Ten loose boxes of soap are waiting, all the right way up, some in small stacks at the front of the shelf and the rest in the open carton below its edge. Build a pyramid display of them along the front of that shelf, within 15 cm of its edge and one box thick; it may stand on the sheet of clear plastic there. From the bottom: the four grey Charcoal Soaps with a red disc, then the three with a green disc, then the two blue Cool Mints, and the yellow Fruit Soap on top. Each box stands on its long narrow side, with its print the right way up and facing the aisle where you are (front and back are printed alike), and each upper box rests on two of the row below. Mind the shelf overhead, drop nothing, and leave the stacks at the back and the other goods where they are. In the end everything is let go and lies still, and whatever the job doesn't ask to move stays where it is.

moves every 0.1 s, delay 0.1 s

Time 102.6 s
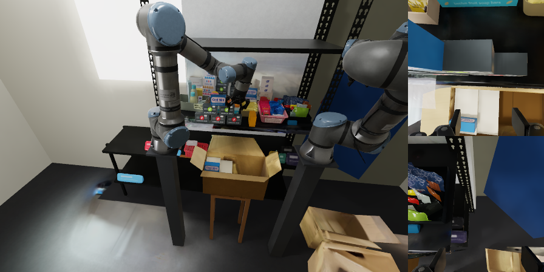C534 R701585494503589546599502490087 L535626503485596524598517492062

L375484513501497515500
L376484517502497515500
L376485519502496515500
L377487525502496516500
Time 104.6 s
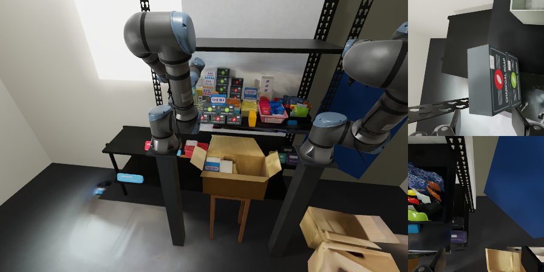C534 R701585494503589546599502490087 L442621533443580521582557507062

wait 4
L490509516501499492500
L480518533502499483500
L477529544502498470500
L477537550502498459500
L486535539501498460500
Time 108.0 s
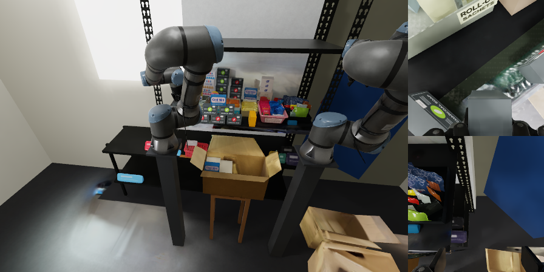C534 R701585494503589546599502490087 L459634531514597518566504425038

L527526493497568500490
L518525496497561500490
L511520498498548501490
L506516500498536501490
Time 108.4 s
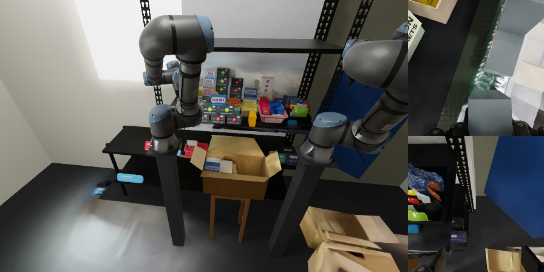C534 R701585494503589546599502490087 L466640529521598504515501401038

L504512500499524501490
L504511500499516501490
L503507500500509501490
L502505501500505501490
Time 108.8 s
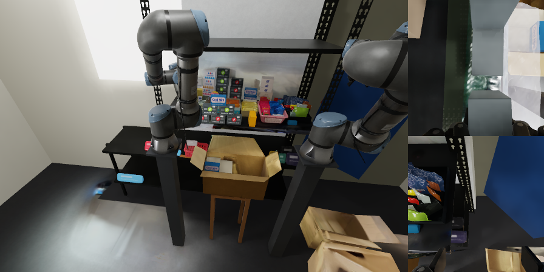C534 R701585494503589546599502490087 L468643529521598498491500400038

L501503501
hold
hold
hold
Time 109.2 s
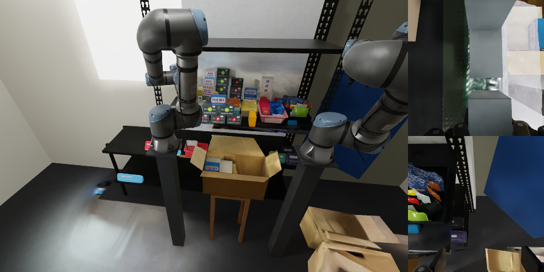C534 R701585494503589546599502490087 L468644529520598497488500401038

hold
hold
L501505500
L502511500
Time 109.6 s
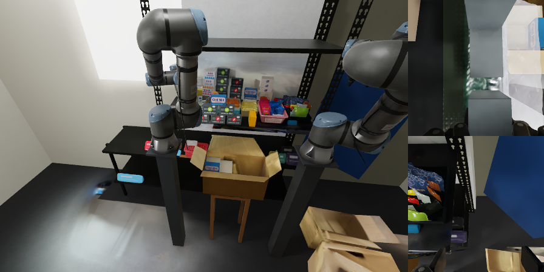C534 R701585494503589546599502490087 L468644529520598497487500401038

L503516499
L503520498
L502518498
L501515498
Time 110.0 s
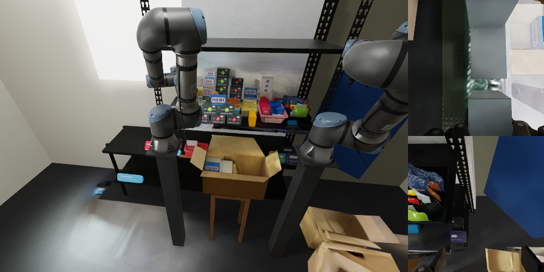C534 R701585494503589546599502490087 L469647529520598498487500401038

L501511498
L501507499
L501504499500500499522
L501503499500500499522
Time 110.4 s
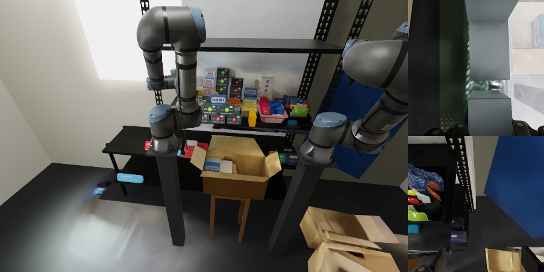C534 R701585494503589546599502490087 L469650529520598498487500401038

L501502499500500499522
L500501499500500499522
L500501499500500500520
L500500499500500500505
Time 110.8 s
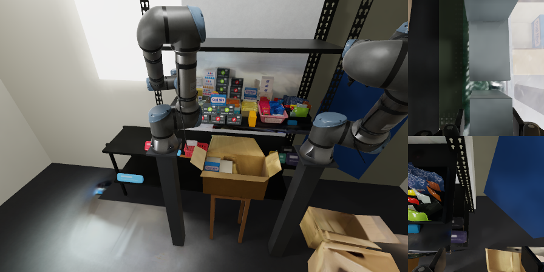C534 R701585494503589546599502490087 L469651529520598498487500401057

hold
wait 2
L496478500
L491457500
L486444501500497500500
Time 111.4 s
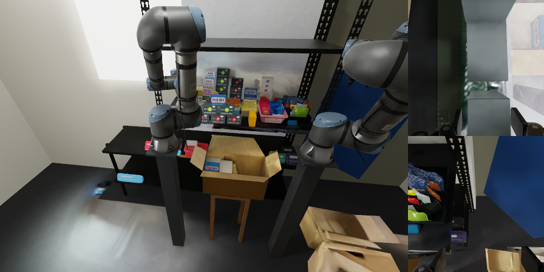C534 R701585494503589546599502490087 L469650529521598497487500401060

L483438502501495501500
L475453504503480502500
L467470506505466504500
L455480508508448506500
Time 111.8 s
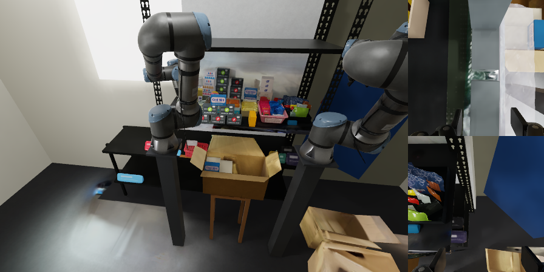C534 R701585494503589546599502490087 L465637529520598500493501400060

L444486508509435507500
L439489510510429509500
L436490511509426510500
L442497515506427513500
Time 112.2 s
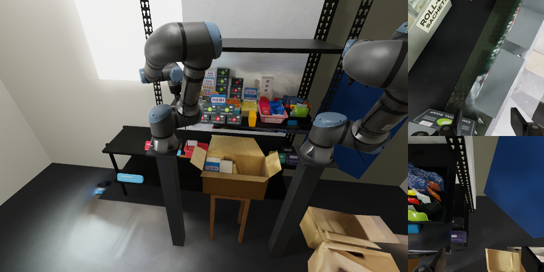C534 R701585494503589546599502490087 L453633531510598514540508409060

L448504519503428516500
L464507517496431517500
L478507514491434517500
L492501509488443514500
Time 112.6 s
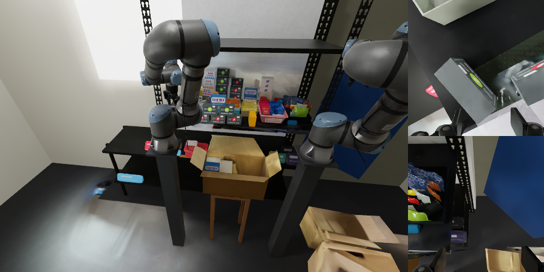C534 R701585494503589546599502490087 L440633534489598515583517447060

L501495503487451510500
L504494501489463507500
L505494500491473504500
L503498502494483502500
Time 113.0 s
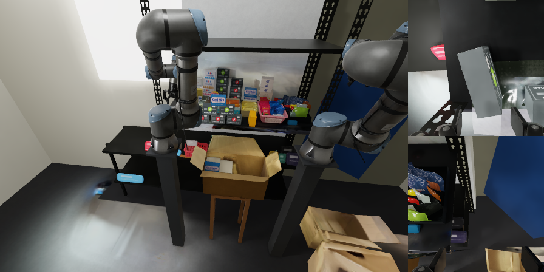C534 R701585494503589546599502490087 L439633535478597497596522484060

L500502504496489501500
L499503504498494500500
L499503504499497500500
L499502503
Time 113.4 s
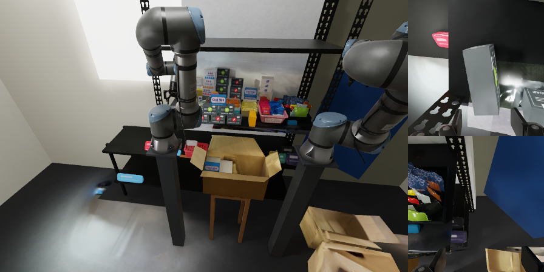C534 R701585494503589546599502490087 L440633536477597491597522495060

L499501502
hold
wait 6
L496512510509498495500
L491525521518497491500
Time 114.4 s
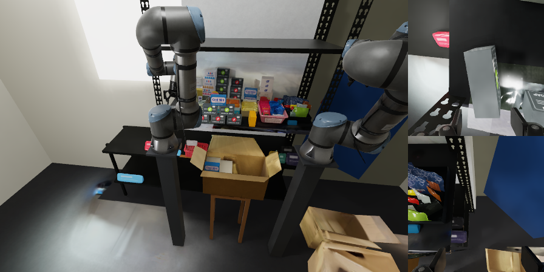C534 R701585494503589546599502490087 L439633537477597491597522496060

L491538527526495488500
L491545531531494487500
L494542527527494490500
L497538522523495492500
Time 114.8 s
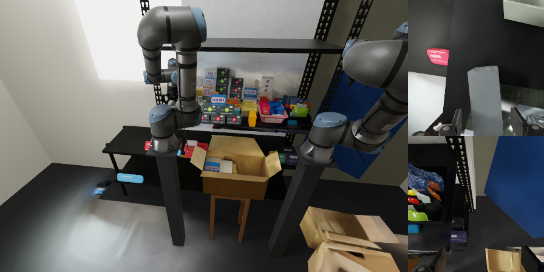C534 R701585494503589546599502490087 L437641543486599508599514503060

L499528515516496495500
L500521510511497497500
L501514506507498498500
L501511504505498499500
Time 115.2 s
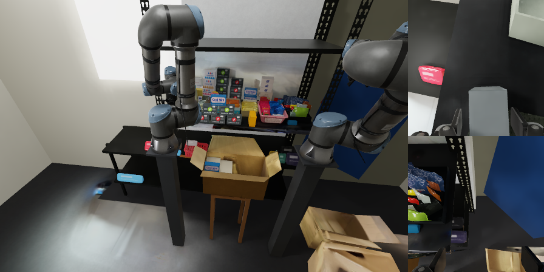C534 R701585494503589546599502490087 L436649547490597523599508508060

L501507502503499499460
L501504501502499500460
L501502500501500500460
hold
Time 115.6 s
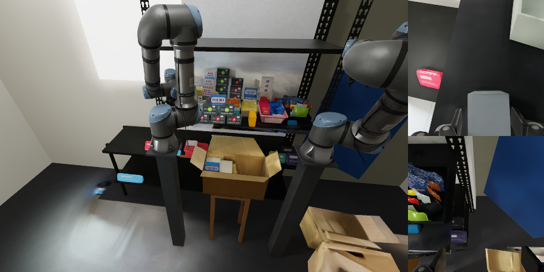C534 R701585494503589546599502490087 L436650548490596526599507510054

L501501499500500500460
L501501499500500500463
L501501498500500500463
L501501498499500500463
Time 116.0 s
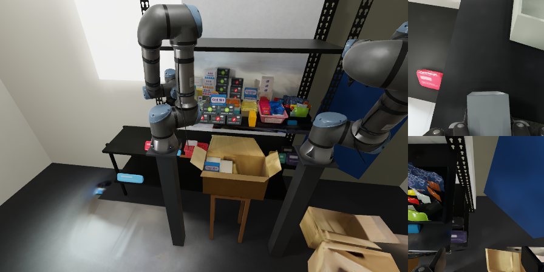C534 R701585494503589546599502490087 L436650548490596527599507510037

hold
hold
hold
hold
hold
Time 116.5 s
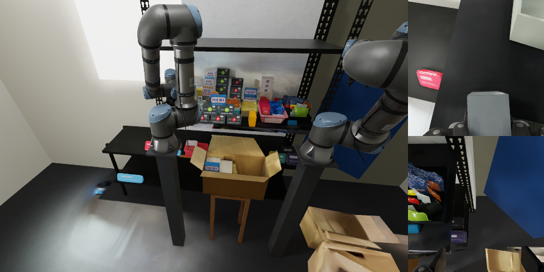C534 R701585494503589546599502490087 L437650548490596527599508510037

L505481496500504499490
L510461492500509499490
L526439480500529500490
L539423468501547500490
L548430460501557500490
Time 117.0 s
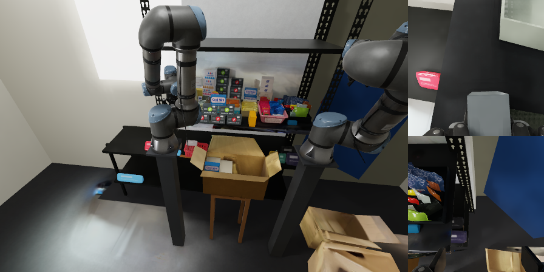C534 R701585494503589546599502490087 L439643546493596527600507500037

L552441456501562499490
L565462453500567499490
L577479451500570498490
L583493455499573498490
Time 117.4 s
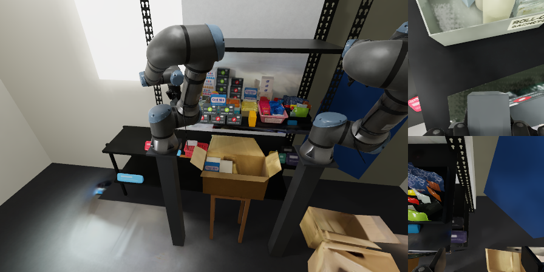C534 R701585494503589546599502490087 L452629536508596527587506452037

L586503459498574498490
L575508471497571499490
L564510482496569499490
L543508492496560500490
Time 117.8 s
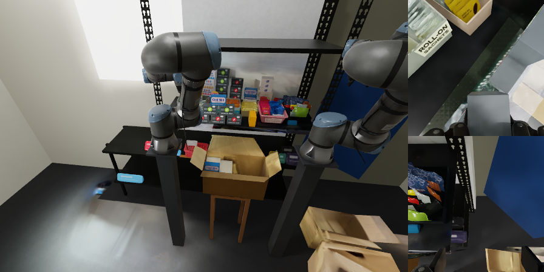C534 R701585494503589546599502490087 L472629527522596516544504411037

L526506498496553500490
L513503501497540501490
L505501502498529501490
L504500503499519501490
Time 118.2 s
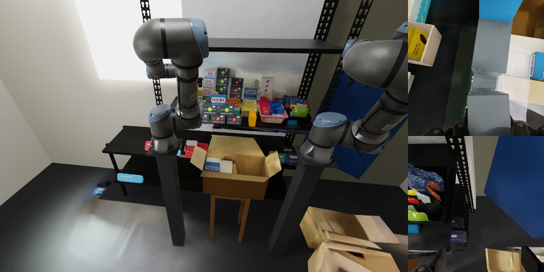C534 R701585494503589546599502490087 L480631526526596501501501400037

L505499503499512501490
L505499503500507500490
L503498502500503500490
L502498501
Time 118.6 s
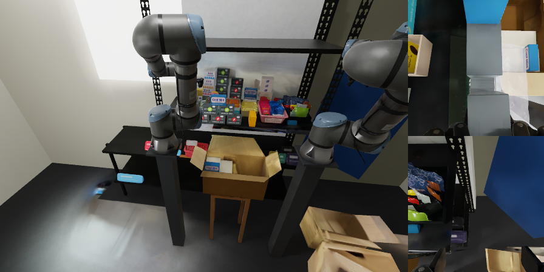C534 R701585494503589546599502490087 L481631527526597497488500401037

L501498501
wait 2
L503502500
L505505500
L505508500
L504511499
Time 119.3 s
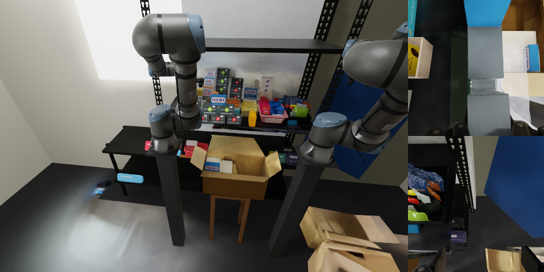C534 R701585494503589546599502490087 L482631527526597497488501401037

L503510499
L502507499
L501505499
L501503499
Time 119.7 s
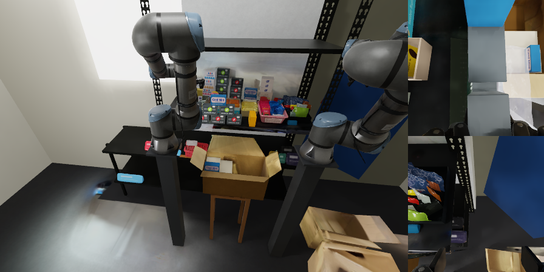C534 R701585494503589546599502490087 L483633527526597497488501401037

L500502499499500500523
L500502499499500500523
L500502499500500500523
L500501499500500500523
